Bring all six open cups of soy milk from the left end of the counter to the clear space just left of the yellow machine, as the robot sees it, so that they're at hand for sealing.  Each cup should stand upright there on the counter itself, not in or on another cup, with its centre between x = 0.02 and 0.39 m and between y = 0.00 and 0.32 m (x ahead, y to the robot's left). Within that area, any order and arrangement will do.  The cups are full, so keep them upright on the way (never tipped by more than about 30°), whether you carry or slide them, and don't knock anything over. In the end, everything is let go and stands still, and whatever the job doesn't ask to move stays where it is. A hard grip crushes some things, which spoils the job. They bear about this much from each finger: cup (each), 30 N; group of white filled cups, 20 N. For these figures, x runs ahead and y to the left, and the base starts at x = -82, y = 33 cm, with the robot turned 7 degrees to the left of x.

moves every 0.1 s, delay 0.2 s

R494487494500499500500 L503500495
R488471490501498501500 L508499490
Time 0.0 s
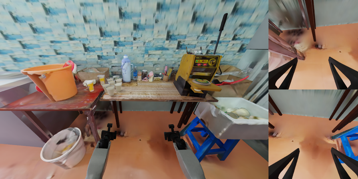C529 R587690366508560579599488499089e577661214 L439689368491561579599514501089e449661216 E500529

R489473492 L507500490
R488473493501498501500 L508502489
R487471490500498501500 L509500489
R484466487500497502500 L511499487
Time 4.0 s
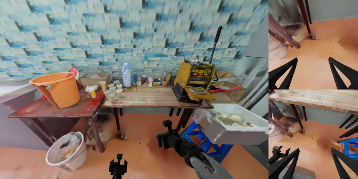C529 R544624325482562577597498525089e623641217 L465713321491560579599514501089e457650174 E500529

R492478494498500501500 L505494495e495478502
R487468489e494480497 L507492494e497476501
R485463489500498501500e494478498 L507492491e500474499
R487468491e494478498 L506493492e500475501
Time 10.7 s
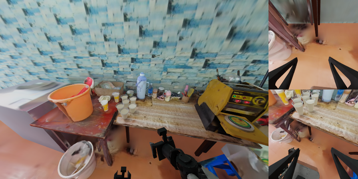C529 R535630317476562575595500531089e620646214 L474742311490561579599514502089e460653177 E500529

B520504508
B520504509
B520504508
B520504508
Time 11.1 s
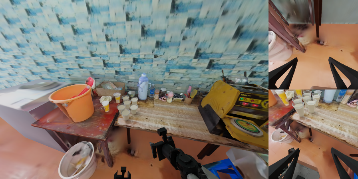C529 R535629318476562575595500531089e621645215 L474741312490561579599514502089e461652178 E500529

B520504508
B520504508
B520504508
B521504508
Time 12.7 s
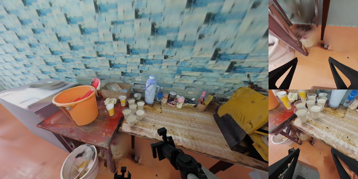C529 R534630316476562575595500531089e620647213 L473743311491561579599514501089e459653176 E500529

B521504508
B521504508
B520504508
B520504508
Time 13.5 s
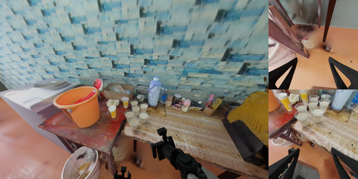C529 R536628316476562575595500531089e622645213 L475741310490561579599514502089e461651176 E500529

B511502504
B506501502
hold
hold
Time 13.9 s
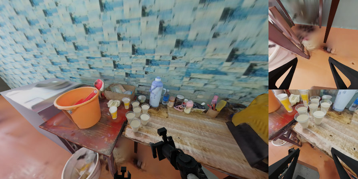C529 R535630313476562575595500530089e620647209 L474743307491561579599514501089e459653173 E500529

hold
R502504510503498501500
R504509519505496503500
R510515525506495501500
R512516528507496500500e541469516
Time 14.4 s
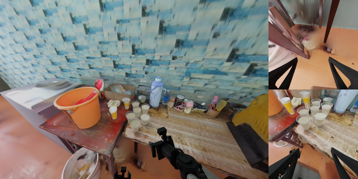C529 R533630314472559576594503533089e622645210 L474743307491561579599514501089e459653173 E500529

R508514528507495502500e534472517
R507513528507495502500
R508512529507496501500
R504513527506495502500
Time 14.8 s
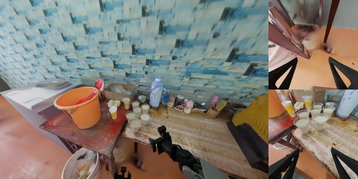C529 R536636325464550579592503540089e636636215 L474743307491561579599514501089e459653173 E500529

R503512528507495503500
R504511529507495502500
R503512529507495502500
R502510529507495503500
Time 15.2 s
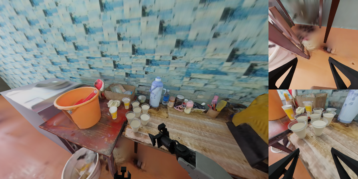C529 R536641336456540581588503547089e639632219 L474743307491561579599514501089e459653173 E500529

R503506518504498501500
R502505516503498501500
R497503516504497502500
R497504517504497502500
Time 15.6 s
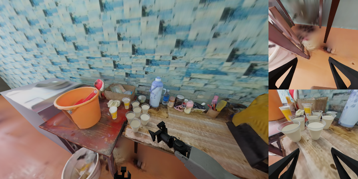C529 R538645345451533581586501551089e639632223 L474743307491561579599514501089e459653173 E500529

R500503512503498501500
R499501508502498501500
R499502508502498501500
R498501509502498501500
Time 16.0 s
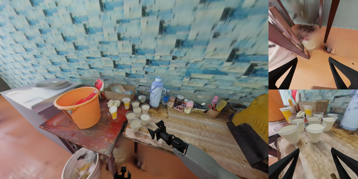C529 R537647351448528581584500554089e638633225 L474743307491561579599514501089e459653173 E500529

R499502509502499501500e494504502
R499501507e494504501
R498501506501498502500
R499500507502498501500
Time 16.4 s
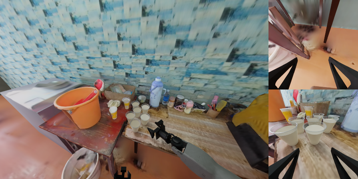C529 R537648354446525580583500556089e637633227 L474743307491561579599514501089e459653173 E500529

R501500505
R500498502
R499498500
R499498500
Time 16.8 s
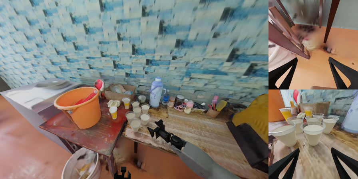C529 R537649356445523580582500557089e635634228 L474743307491561579599514501089e459653173 E500529

R499498500
R500498500
R500498500
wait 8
R494501507
R487503515
R482505519
R481507519
R488505511
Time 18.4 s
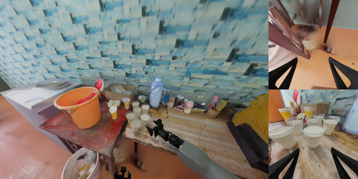C529 R534650359444522580582499557089e633636230 L474743307491561579599514501089e459653173 E500529

R491503511
R491504512
R490503512
R492502508
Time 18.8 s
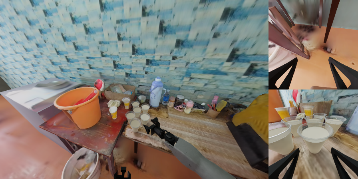C529 R530652364444522580582500557089e627639235 L474743307491561579599514501089e459653173 E500529

R493500506500500501495
R494500506499500500495
R494500507499500500494
R494499506500500500495
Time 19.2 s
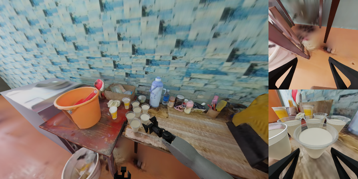C529 R527654368444522580582500557086e624640238 L474743307491561579599514501089e459653173 E500529

R494499506
R494501506
R495500504
R497499502500500500495
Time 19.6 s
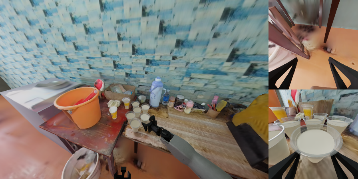C529 R525654370444522580582500557080e622641240 L474743307491561579599514501089e459653173 E500529

R499499500500500500495
R499500499499500500494
R499500499499500500494
R499499500500500500494
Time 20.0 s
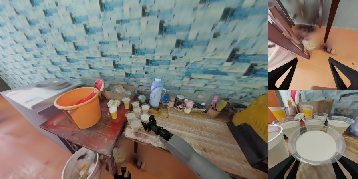C529 R525654371445522580582500557075e621641241 L474743307491561579599514501089e459653173 E500529

R500499500500500500494
hold
hold
hold
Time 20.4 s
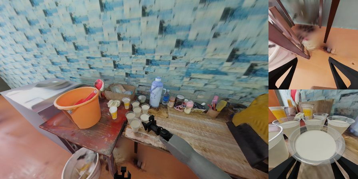C529 R525654371445522580582500557069e621641241 L474743307491561579599514501089e459653173 E500529

R499499499500500500507
R500499500
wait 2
R501490500
R503482500
R515481502
R524477504
R536480508
R538485508
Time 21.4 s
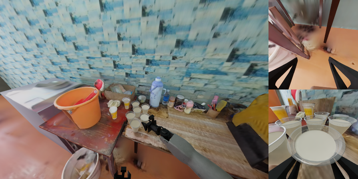C529 R525652370444525579581501558069e622640240 L474743307491561579599514501089e459653173 E500529

R538490504
R539492502
R542492503e519488487
R533490505e513492491
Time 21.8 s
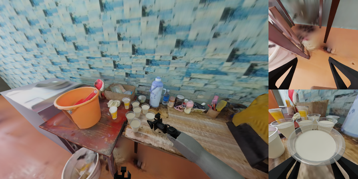C529 R539650371444525579582501557069e630636238 L474743307491561579599514501089e459653173 E500529

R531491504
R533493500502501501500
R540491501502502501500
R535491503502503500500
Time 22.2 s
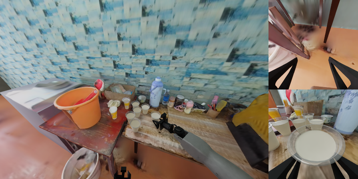C529 R551650372444525579582501557069e635632234 L474743307491561579599514501089e459653173 E500529

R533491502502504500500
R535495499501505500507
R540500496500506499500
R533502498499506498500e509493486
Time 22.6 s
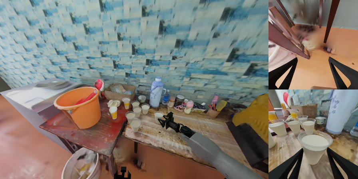C529 R563646372447522582584501554066e641628230 L474743307491561579599514501089e459653173 E500529

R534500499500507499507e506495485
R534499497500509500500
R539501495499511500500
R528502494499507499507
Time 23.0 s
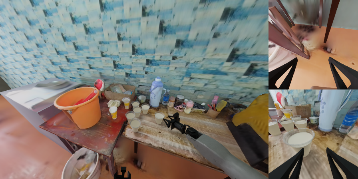C529 R577646372455522587589500546062e644626225 L474743307491561579599514501089e459653173 E500529

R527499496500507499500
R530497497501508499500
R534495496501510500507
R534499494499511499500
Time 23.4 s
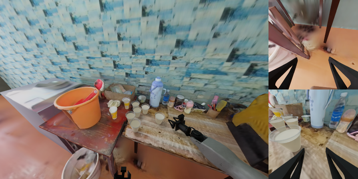C529 R588647370466523591594501535059e647624220 L474743307491561579599514501089e459653173 E500529

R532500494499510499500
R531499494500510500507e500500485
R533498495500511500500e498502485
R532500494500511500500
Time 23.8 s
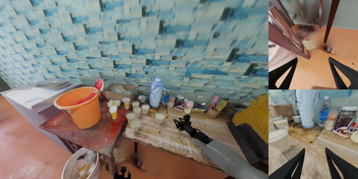C529 R601647369479523595598500521056e649623215 L474743307491561579599514501089e459653173 E500529

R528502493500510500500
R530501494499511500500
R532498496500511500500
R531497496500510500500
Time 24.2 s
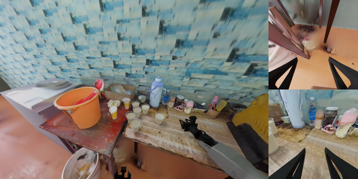C529 R614647366495523597600499506054e648623210 L474743307491561579599514501089e459653173 E500529

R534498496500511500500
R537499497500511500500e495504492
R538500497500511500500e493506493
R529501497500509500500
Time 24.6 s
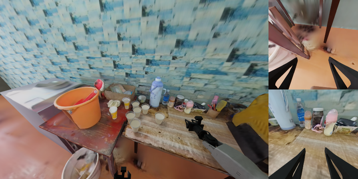C529 R626645365509522597600499491054e648624207 L474743307491561579599514501089e459653173 E500529

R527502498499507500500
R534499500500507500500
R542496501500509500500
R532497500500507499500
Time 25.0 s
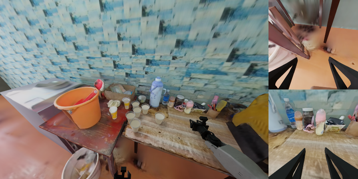C529 R638646365520522596598500480054e646625206 L474743307491561579599514501089e459653173 E500529

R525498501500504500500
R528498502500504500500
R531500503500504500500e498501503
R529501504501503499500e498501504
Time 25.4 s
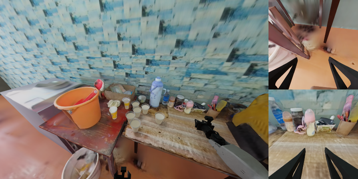C529 R650647365528523593596500472054e647625206 L474743307491561579599514501089e459653173 E500529

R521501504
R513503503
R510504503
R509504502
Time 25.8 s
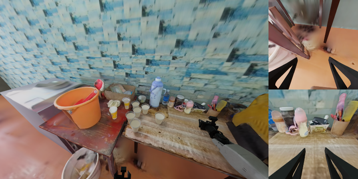C529 R660648366531523592595500468054e646626207 L474743307491561579599514501089e459653173 E500529

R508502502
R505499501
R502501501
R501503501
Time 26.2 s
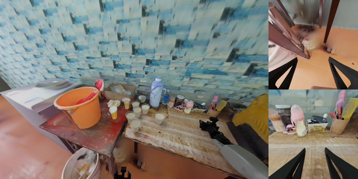C529 R663651366531523592595500468054e646626208 L474743307491561579599514501089e459653173 E500529

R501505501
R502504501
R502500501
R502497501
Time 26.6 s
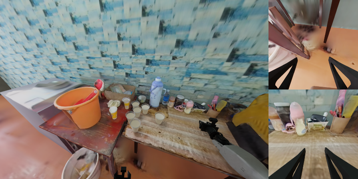C529 R663653366531523592595500468054e646626208 L474743307491561579599514501089e459653173 E500529

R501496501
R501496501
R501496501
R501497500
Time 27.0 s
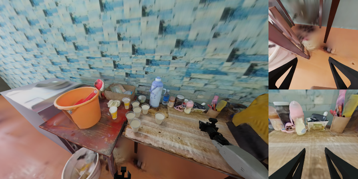C529 R663654366531522592595500468054e645627208 L474743307491561579599514501089e459653173 E500529

R501498500
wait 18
R496498490500501500536
R493498481499501500536
R490500473499500500523
R488502471499499500505
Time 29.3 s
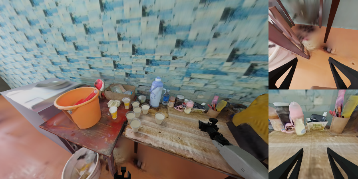C529 R663653365532522592595499467075e646626206 L474743307491561579599514501089e459653173 E500529

R485500473
R480498477
R474496483e494502483
R473494486e492504486
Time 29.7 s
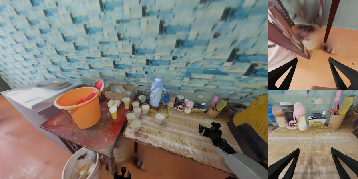C529 R657654354532523592595499468088e646625197 L474743307491561579599514501089e459653173 E500529

R472494489500499501500
R470495491500497501500
R472495492499497501500
R471496493499497500500
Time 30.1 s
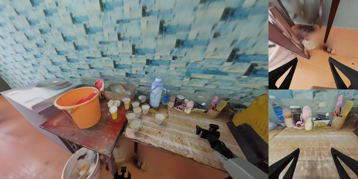C529 R647650350530521593595500469088e644626193 L474743307491561579599514501089e459653173 E500529

R469496495500496500500
R469497496500496501500e492506497
R467498497500495501500e491507498
R462499498500494501500
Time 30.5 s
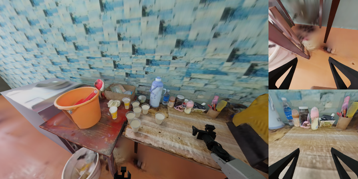C529 R636648348525522594597499474088e644626191 L474743307491561579599514501089e459653173 E500529

R460500498499493500500
R475496500500496500500
R475495502501495500500
R468497502500494500500
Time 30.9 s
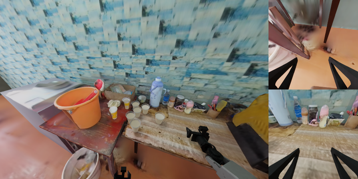C529 R622650347518523596598500482088e641628190 L474743307491561579599514501089e459653173 E500529

R461498502500492501500
R474496502500495501500e493506503
R476495503500496500500e491508504
R468497503500494500500
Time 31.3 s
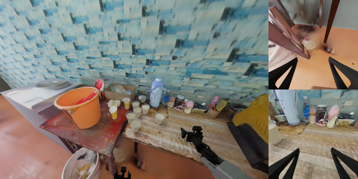C529 R610650347509523597600500490088e641629192 L474743307491561579599514501089e459653173 E500529

R460497504501492501500
R474496503501495501500
R476495505500496500500
R469496505500495500500
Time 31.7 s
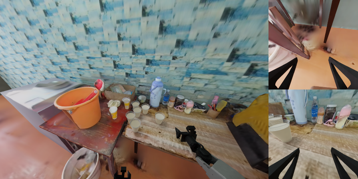C529 R598650348501523597600500499088e638632195 L474743307491561579599514501089e459653173 E500529

R461495506500493501500
R474495505501496501500
R476495506501497500500e487510509
R469496507500496500500
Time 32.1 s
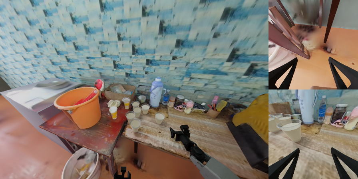C529 R586650350494523597600500506088e635635199 L474743307491561579599514501089e459653173 E500529

R463497507500495501500
R474496506500497501500
R482495506
R482496506500499500500
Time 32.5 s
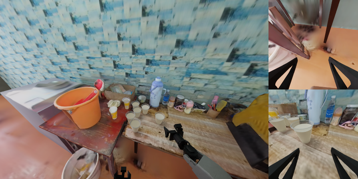C529 R574650352488523597599500512088e631639203 L474743307491561579599514501089e459653173 E500529

R481497506
R489498504
R492498503
R493498503
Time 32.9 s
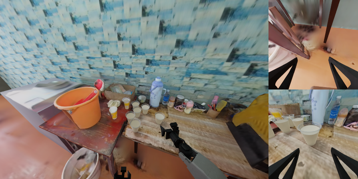C529 R567649354487523596599500514088e627642206 L474743307491561579599514501089e459653173 E500529

R491499503
R492498503
R493498503
R492499503
